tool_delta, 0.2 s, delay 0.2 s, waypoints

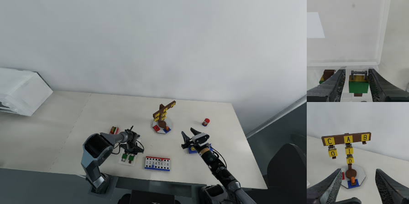R 217 660 315, -38 23 90, 92 1 39, 57. L -128 898 259, -5 98 -17, 97 1 -22, 41. Camera 917, 2 78 63, 100 -2 0

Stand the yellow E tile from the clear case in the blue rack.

R501500500500500500501 L499500500501500501476
